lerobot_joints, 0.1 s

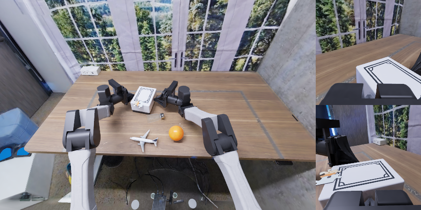R joints 17 160 125 31 -48 -1, 622 69 53, 43 90 -4, 90 -43 -3, 0. L joints 8 147 105 32 53 6, 647 206 61, 70 -70 -10, -71 -71 3, 0. Camera 17 32 637, 69 2 -72, 2 -100 -1
{"right_j1.pos": 16.9, "right_j2.pos": 159.5, "right_j3.pos": 124.6, "right_j4.pos": 31.3, "right_j5.pos": -47.8, "right_j6.pos": -0.9, "right_grip.pos": 0, "left_j1.pos": 8.0, "left_j2.pos": 146.7, "left_j3.pos": 105.1, "left_j4.pos": 31.8, "left_j5.pos": 52.5, "left_j6.pos": 6.0, "left_grip.pos": 0}

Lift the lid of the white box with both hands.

{"right_j1.pos": 17.4, "right_j2.pos": 159.2, "right_j3.pos": 124.7, "right_j4.pos": 36.6, "right_j5.pos": -47.8, "right_j6.pos": 3.8, "right_grip.pos": 0, "left_j1.pos": 7.4, "left_j2.pos": 146.6, "left_j3.pos": 104.9, "left_j4.pos": 38.3, "left_j5.pos": 55.4, "left_j6.pos": -2.4, "left_grip.pos": 1}
